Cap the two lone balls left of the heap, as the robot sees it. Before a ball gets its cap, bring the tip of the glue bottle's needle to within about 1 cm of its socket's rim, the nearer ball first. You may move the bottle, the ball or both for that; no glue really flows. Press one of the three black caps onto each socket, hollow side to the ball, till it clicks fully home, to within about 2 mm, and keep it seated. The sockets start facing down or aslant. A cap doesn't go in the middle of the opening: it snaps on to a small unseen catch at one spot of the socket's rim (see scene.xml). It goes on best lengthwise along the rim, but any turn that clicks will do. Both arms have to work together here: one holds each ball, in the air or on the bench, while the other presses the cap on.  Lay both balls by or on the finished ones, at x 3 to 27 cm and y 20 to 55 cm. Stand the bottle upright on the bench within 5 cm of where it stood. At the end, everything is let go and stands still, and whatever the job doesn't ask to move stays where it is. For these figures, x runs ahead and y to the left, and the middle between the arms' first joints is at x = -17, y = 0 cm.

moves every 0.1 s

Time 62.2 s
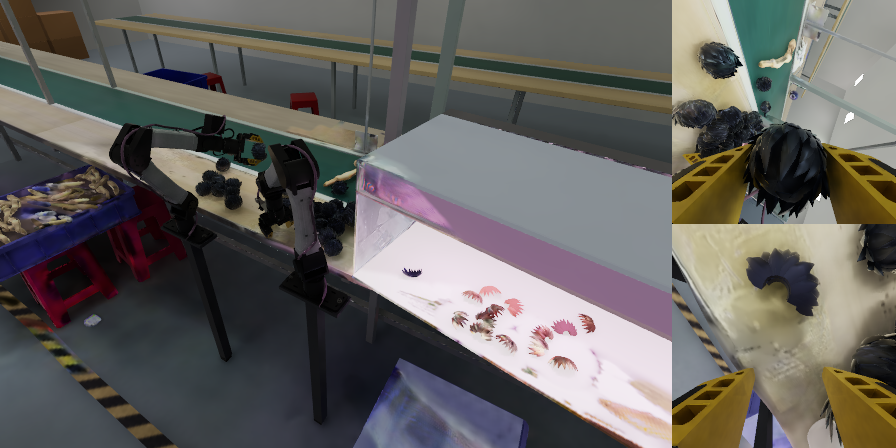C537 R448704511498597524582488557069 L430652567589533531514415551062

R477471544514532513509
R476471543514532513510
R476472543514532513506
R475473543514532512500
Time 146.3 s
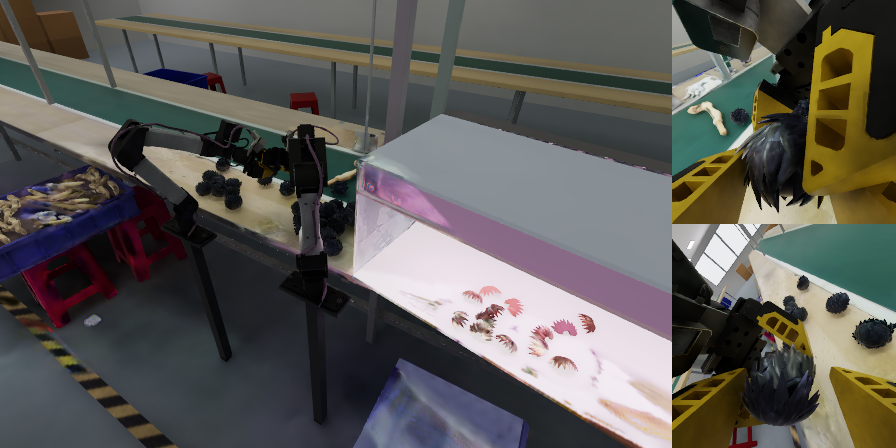C537 R443652541423542548564558551081 L446654539593535492490504401062

R531477480500500499500 L496510513498492506490
R537471484502504499500 L492520520495488512490
R540464488506507499500 L490528525493484517490
R541457491509508499500 L487536530490481522490
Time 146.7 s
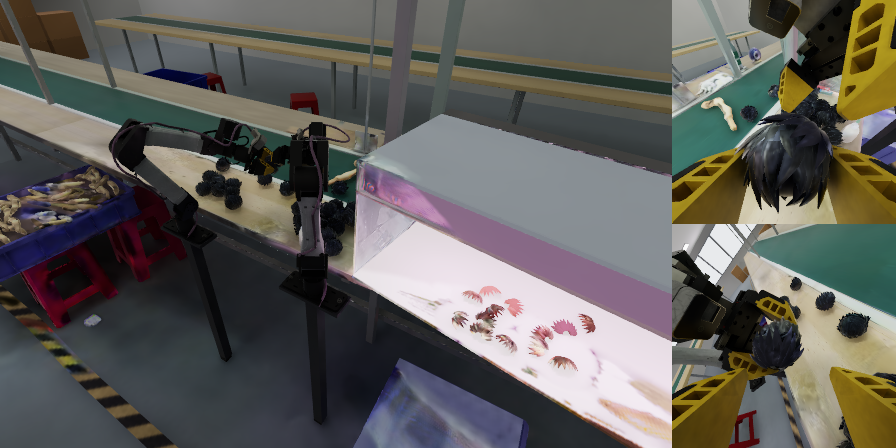C537 R454648538426543552567558547082 L445654544593538501499504400062

R540453492512509499500 L484545530487480526490
R540452491512509499500 L480550529486479528490
R540453489513510498500 L477551528485479529490
R539454487512510498500 L474550526485479529490
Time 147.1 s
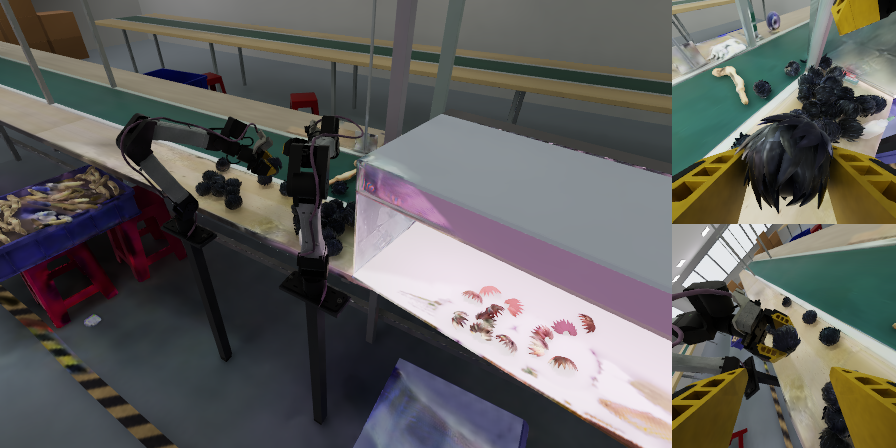C537 R466639538433539563572553544082 L444662553583554512517496402062

R537455486512510498500 L472549525485479529490
R529461487510508498500 L469548522485479530490
R522467488509505498500 L467548520485479530490
R513474490506503499500 L465546518485479530490
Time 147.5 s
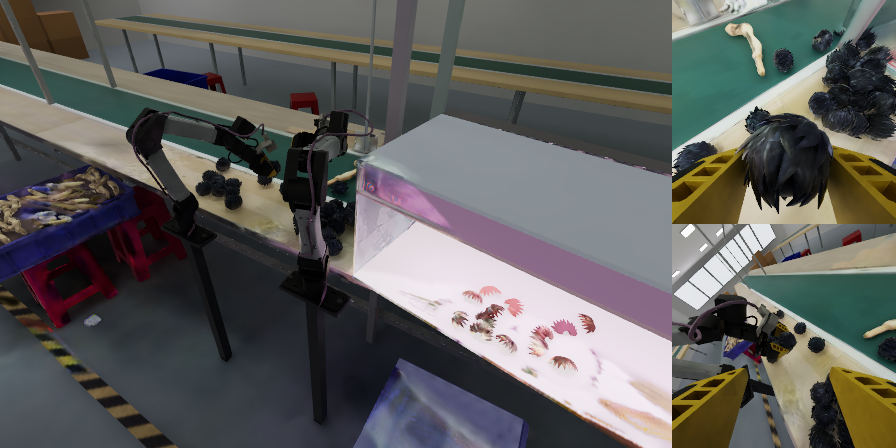C537 R474632536439535571577549542082 L440670562568570521536491407062

R509479491505501499500 L463546517485479530490
R506480491505501499500 L460545515485479530490
R505480491505501499500 L459544514485480530490
R505480492505501499500 L456543511485480530490
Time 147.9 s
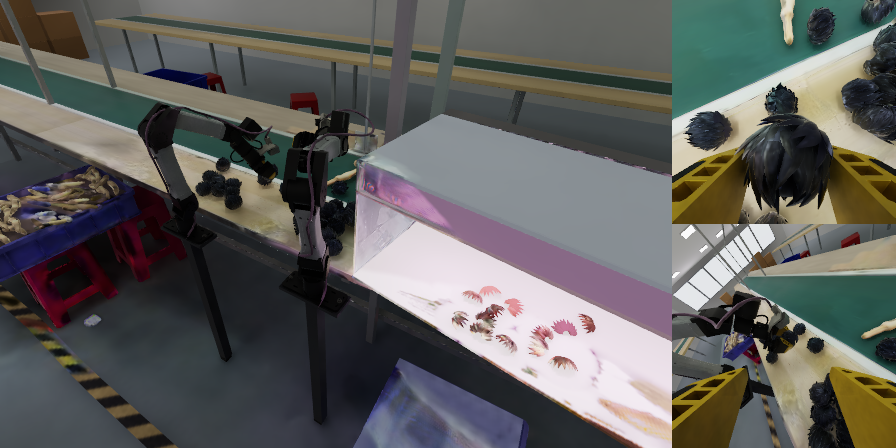C537 R474632536439534572577549542082 L434678570550583524555492417062

R505481492504501499500 L455542510485480531490
R504483493504500499500 L453541508485480531490
R502489496 L451540506485479531490
R501497498 L451540503486481530490
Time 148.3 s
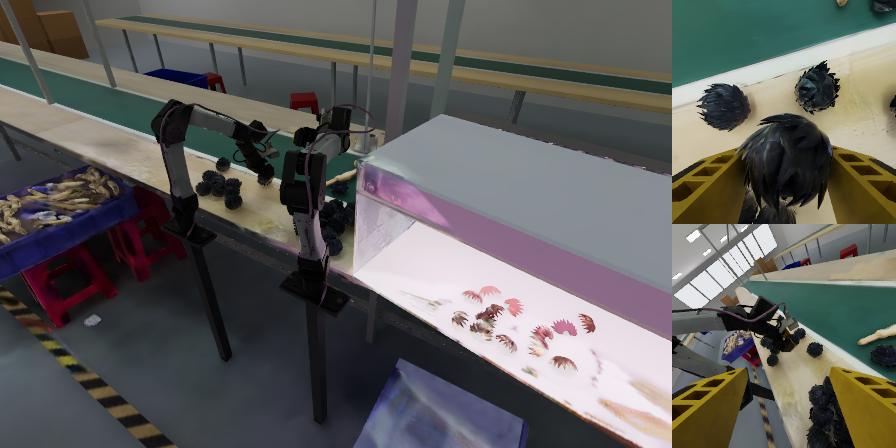C537 R476627534440532574577546543082 L429685576531592524569496428062

R500502499 L451539499486482528490
R500503500 L457539494487487524490
R500502501 L463538491489491520490
L470534488491495516490
